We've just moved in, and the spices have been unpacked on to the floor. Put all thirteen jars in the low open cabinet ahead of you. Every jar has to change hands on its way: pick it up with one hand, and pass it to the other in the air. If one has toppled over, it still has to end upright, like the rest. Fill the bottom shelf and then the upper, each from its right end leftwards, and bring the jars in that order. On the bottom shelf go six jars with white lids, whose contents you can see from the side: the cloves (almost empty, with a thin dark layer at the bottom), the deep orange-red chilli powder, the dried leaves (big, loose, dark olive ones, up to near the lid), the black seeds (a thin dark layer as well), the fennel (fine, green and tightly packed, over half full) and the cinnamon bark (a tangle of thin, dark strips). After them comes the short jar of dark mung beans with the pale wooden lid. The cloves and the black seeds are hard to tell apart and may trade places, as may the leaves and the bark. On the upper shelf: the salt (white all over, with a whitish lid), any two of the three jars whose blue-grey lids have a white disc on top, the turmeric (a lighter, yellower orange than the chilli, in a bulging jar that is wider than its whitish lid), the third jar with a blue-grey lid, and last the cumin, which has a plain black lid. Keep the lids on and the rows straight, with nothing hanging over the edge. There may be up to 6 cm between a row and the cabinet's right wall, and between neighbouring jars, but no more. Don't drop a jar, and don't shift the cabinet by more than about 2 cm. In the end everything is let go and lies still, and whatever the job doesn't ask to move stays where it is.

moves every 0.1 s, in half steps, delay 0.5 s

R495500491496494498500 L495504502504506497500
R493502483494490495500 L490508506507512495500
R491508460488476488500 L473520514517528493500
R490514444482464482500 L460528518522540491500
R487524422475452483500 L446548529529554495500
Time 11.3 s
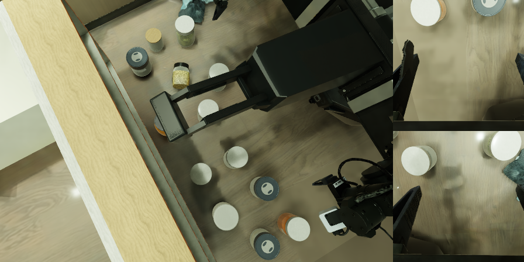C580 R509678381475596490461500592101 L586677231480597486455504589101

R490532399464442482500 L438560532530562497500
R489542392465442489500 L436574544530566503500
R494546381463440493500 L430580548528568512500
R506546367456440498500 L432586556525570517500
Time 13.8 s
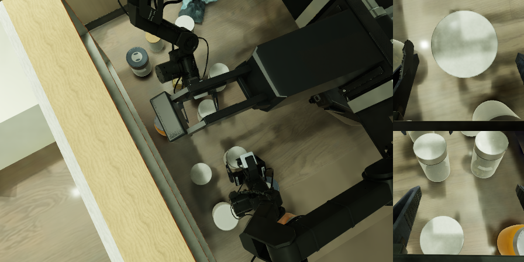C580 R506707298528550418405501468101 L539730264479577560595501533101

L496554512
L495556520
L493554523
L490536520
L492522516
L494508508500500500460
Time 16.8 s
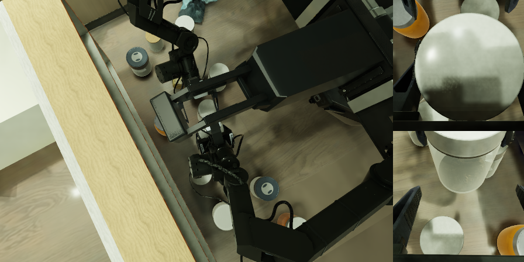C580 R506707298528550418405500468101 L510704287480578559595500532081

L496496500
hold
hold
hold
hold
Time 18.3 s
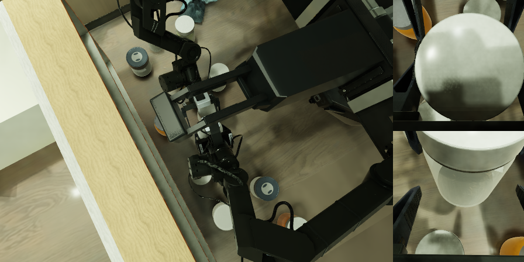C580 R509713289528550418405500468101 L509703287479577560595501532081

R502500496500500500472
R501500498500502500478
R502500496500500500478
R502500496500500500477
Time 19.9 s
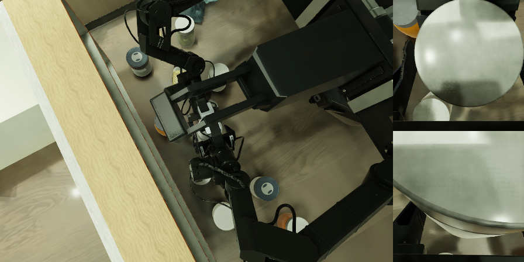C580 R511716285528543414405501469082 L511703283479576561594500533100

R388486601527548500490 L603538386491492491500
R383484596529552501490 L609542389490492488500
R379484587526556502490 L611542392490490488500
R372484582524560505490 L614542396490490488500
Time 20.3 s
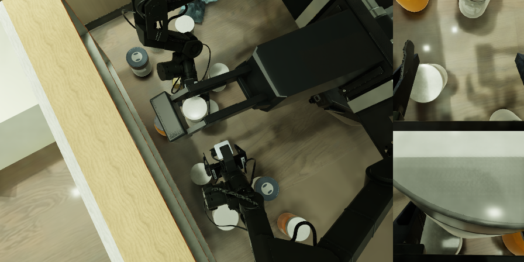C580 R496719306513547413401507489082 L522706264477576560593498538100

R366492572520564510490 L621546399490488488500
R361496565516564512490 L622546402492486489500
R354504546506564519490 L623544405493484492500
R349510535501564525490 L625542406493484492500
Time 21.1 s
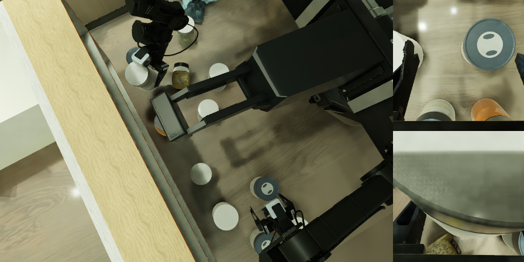C580 R448717336450568446428502569082 L562720223473581552587497550100

R435510483491522513490 L563522453497492501500
R444508486494516508490 L540516469497494501500
R462506490496510504490 L521508486
R472504497498508504490 L507502495
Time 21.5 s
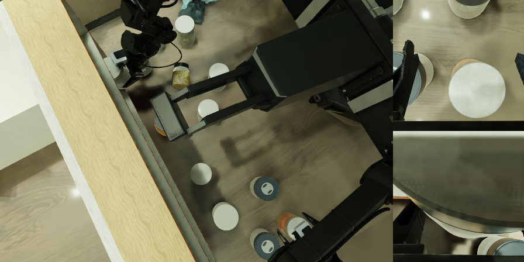C580 R424723338425556465456497590082 L584727207468583546580498560100

R486504502 L504500497
R493502505 L504502497
R498502508
R498502508
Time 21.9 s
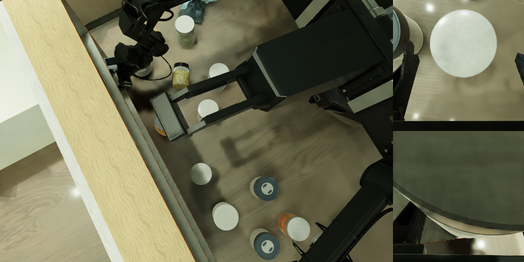C580 R415726334419551471466500594082 L593730201465583543578501562100

R498502508
R498502508
R498502508
R499502506
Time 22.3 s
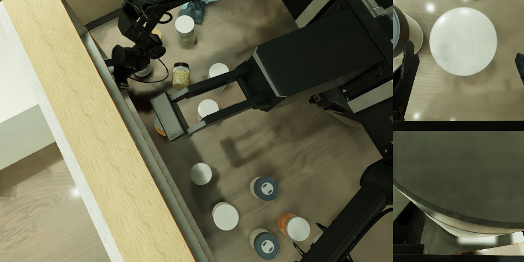C580 R413726334418550471467501595082 L593730200465583543578501562100

R500502504
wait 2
R499502502500500500515 L498504499
R502500501500500500515 L495510497
R502500501500500500512 L493520501
L491530505
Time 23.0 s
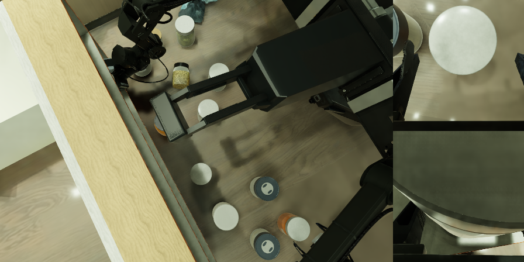C580 R413726334418550472468501595082 L593730200465583543578501562100

R513502506 L492536512
R522500511504498497500 L494540517
R545500518506494492500 L490542524
R559496520508490488500 L487544527
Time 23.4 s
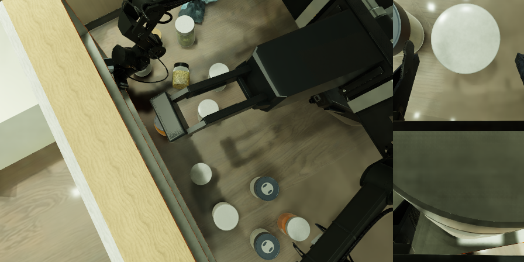C580 R413726334417549472469501595096 L592732199465583542578501563100

R588492517512480479500 L485532526
R611490510514472471500 L489520522
R627480487512460472505 L494506513502500501460
R635476466508450475505 L498500508503500499460
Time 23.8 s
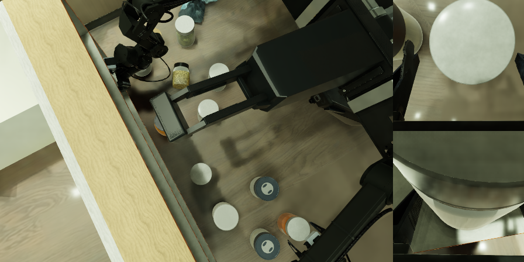C580 R417726336419551472468500595096 L591740201465583542578502562100

R636474447501444480500 L500498504501498498473
R631472438496442485500 L500498504501498498479
R627470429492442489500 L500498504501498498479
R623468423489442495500 L500496504501500498479
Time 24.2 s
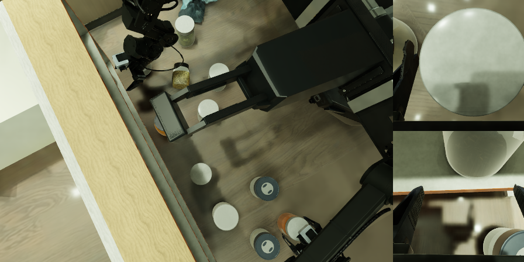C580 R436724338433565463450497586098 L588745204464583543579502562087

R620468416486440497500 L495486506
R619468414481440497500 L489476508499500497490
R614466414479442503500 L472450515496504494490
R612466413476442504500 L462426519494508490490
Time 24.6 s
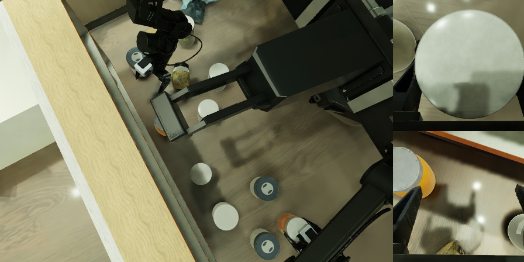C580 R461719326459570441419503559100 L588745204465583543578502562081

R599472422479448503500 L438402530490510488490
R577474431479458505500 L428392538488512488490
R551480452483472503500 L418392553491514491490
R536488469488482501500 L413402559494516495490
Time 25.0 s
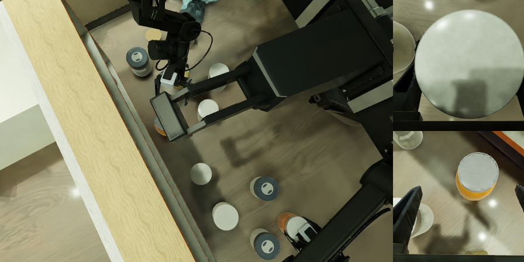C580 R484712310487562423402504520100 L588741206469585542579499562081

R517494484495490502500 L405418569497518501490
R509496491 L400432576500520504490
R503496495 L393446585507520508490
R502496496 L389452593513522511490
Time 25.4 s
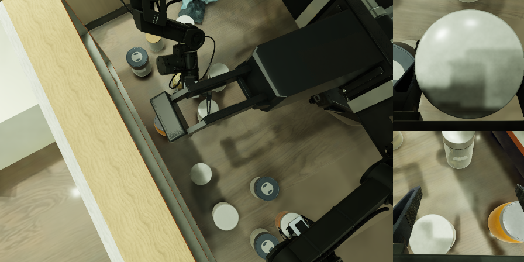C580 R500708297510552415401501489100 L575723212481591537583495556081

R504496497 L386460600518522513490
R504498497 L387466602518520513490
L387472607518518513490
L388476610519518512490
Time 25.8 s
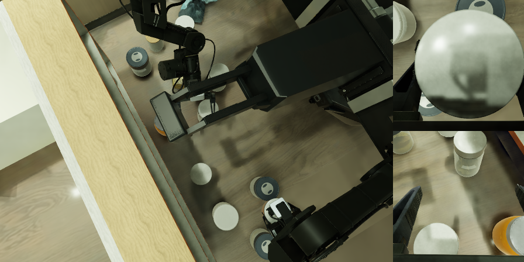C580 R502708296512551415401500486100 L558710226488592537589494546081

L391480611517516511490
L393484612515516510490
L396486611511514510490
L396488611509512509490
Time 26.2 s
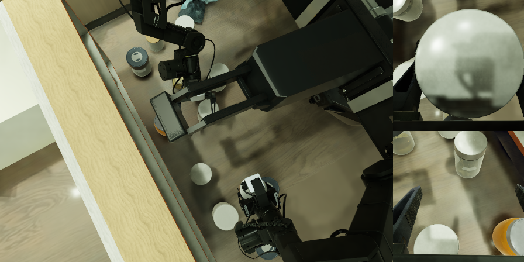C580 R502707295513550414401500485100 L538705245489589545594495533081

L409488598507510508490
L422488582505508507490
L447488554504504506490
L462488537504502506490
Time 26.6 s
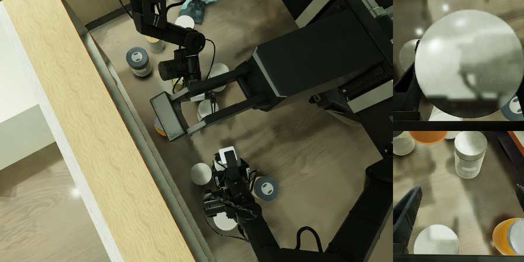C580 R502707295513550414401500485100 L519704265491585552598497522081

L479490516
L488490507
L492488503
L493488501
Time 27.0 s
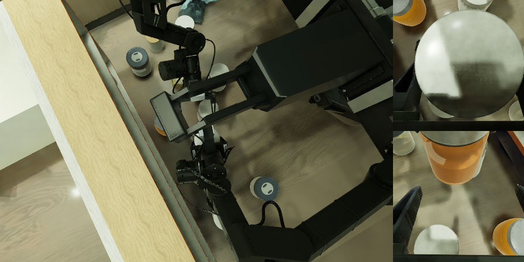C580 R502707295513550414401500485100 L506704281492584553599500515081

L493488501
L492488503
L493490501
L494492499
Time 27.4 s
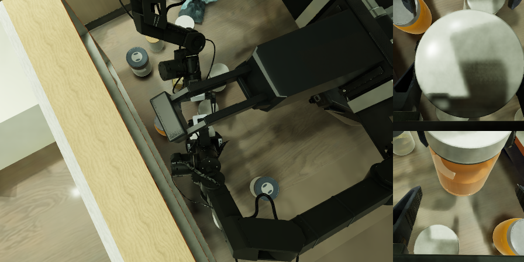C580 R502707295513550414401500485100 L504704283492584553599500514081

L496496498
L497496501
hold
hold
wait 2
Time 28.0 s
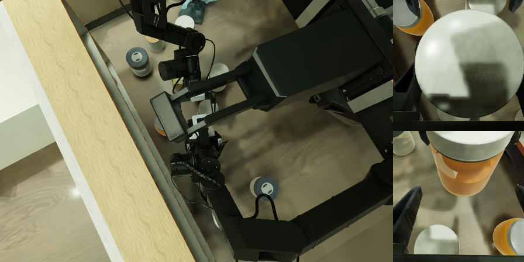C580 R502707295513550414401500485100 L503703283491584554599501515081

R500506491
R503512481
R507524463498500499500
R510534449
R511540445
R509536446497502501500
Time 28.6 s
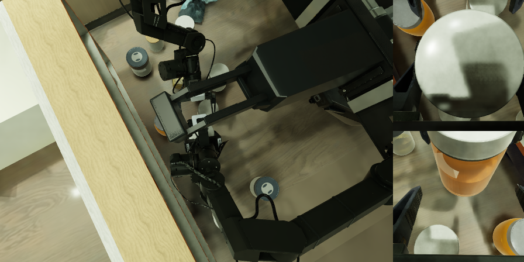C580 R502707295513550414401500485100 L503703284491583554599501515081

R504526460
R504520473
R500510487500500500460
R499502493500500500460
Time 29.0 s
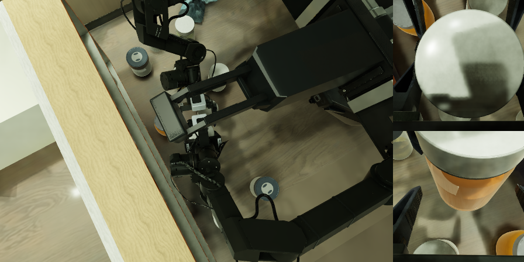C580 R504713286513549414401501485100 L503703284491583554599501515081

R499500497502500501473
R500500500500500500478
R500500500500500500478
R500500500502500501478
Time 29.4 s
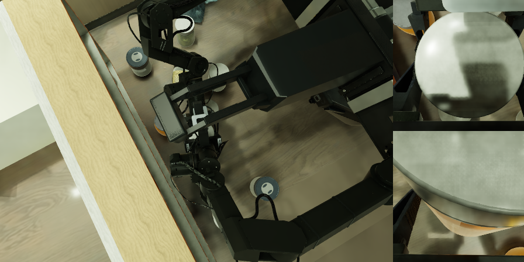C580 R505717280513548413401500485086 L503703284491583554599501515081

L500500500500500500521
L501500498500500500521
R501496498 L502502496498500499516
R494488495 L503506495
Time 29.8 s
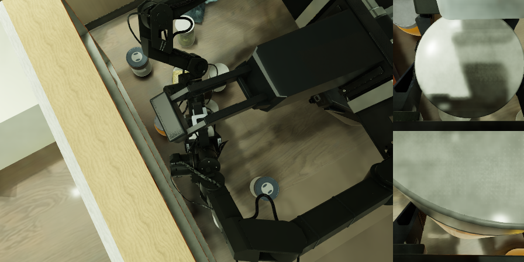C580 R505717280513548413401500485082 L503703283491584554599501515081

R490488506491502500490 L508508484
R491490518489500499490 L511508474498498499500
R479508552490502497490 L516512441496492500500
R468518578488504496490 L520516419495490502500
